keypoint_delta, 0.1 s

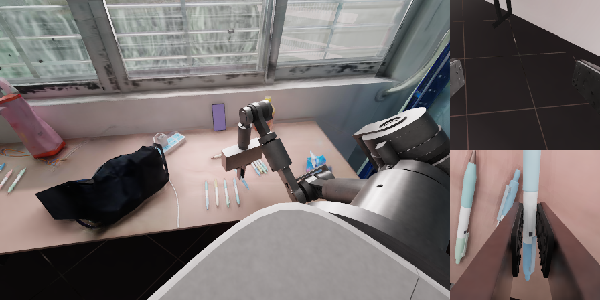R 67 727 595, -1 100 0, 90 1 44, 10. L -686 827 57, -51 67 54, 73 1 68, 94. Base. Head -43 44. Camera 780, 0 69 72, 100 0 0

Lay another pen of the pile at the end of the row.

R513515469504500508497500492 L500500500500500500500500500 B500500500 E501500
